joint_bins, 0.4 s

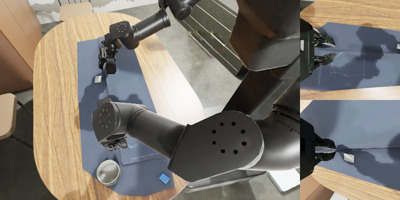R joints -28 -17 23 -51 80 14 53, 533 -382 28, 32 -32 -89, 95 10 31, 9. L joints -57 27 -86 -71 16 42 -40, 484 115 54, 7 -22 -97, -99 -15 -4, 29. Camera 390 397 749, -10 -57 -82, -99 17 1

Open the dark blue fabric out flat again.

128 128 128 128 128 128 128 0 129 121 123 142 124 117 125 76
